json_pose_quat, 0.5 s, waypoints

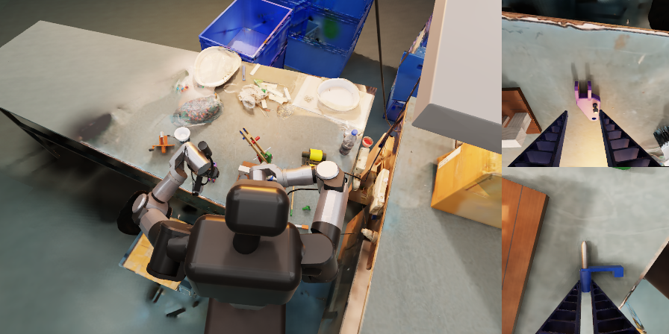R 284 -54 15, 4 -17 -98, -99 -17 -1, 14. L 405 207 78, 20 -4 -98, 22 98 0, 43. Camera -172 -22 1221, 49 3 -87, 8 -100 1
{"right": {"position": [0.284, -0.054, 0.015], "rotation": [0.055, 0.762, -0.641, 0.070], "gripper": 0.014}, "left": {"position": [0.405, 0.207, 0.078], "rotation": [0.101, 0.110, 0.989, -0.011], "gripper": 0.043}}

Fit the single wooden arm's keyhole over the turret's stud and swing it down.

{"right": {"position": [0.285, -0.053, 0.016], "rotation": [0.055, 0.763, -0.641, 0.068], "gripper": 0.032}, "left": {"rotation": [0.101, 0.110, 0.989, -0.010]}}
